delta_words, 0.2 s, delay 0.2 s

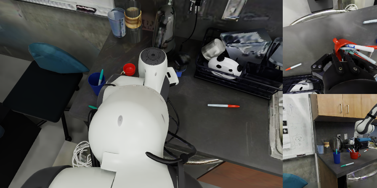R 31 762 408, 1 99 12, -87 -5 50, 28. Camera 836, -2 86 50, 100 2 0

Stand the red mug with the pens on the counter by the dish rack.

R right 5 down 4 away 1 ccw 1 tipright 1
